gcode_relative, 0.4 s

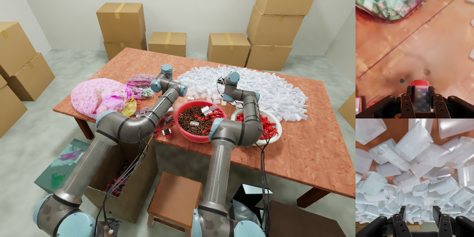R 1068 -389 106, 73 -6 -68, 8 100 0, 54. L 890 62 43, 8 2 -100, 54 -84 2, 34. Camera -129 -55 952, 69 3 -73, 4 -100 0

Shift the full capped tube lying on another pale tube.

T1 G91 G1 X0.0 Y0.0 Z0.0 A0.0 B0.0 C0.0 S54.8
T2 G91 G1 X3.0 Y4.2 Z0.2 A-1.3 B-0.4 C14.9 S15.8
